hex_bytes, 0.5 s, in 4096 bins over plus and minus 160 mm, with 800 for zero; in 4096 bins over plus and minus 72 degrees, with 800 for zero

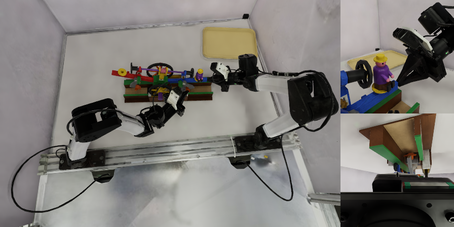R 178 790 473, -82 51 26, -30 1 -95, 0. L 60 725 370, 70 -5 71, 71 0 -71, 0. Camera 885, -1 93 36, 100 2 0

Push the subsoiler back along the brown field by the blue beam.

80580C7FC800800800FFF800800800800800800FFF
